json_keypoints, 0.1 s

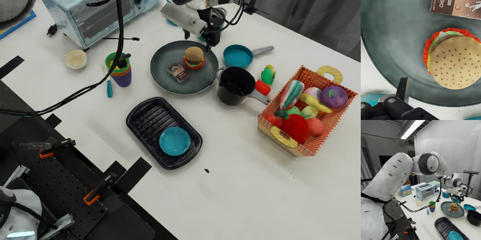R 720 -22 109, 2 -1 -100, 2 100 -1, 88. Camera 233 -360 691, 35 30 -89, 64 -77 -1
{"arm": {"points": [717.5, -20.9, 229.4, 719.1, -75.8, 109.8, 721.1, 32.4, 109.1]}}

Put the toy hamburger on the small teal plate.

{"arm": {"points": [720.3, -13.8, 225.6, 720.0, -67.4, 105.3, 721.9, 41.0, 105.9]}}
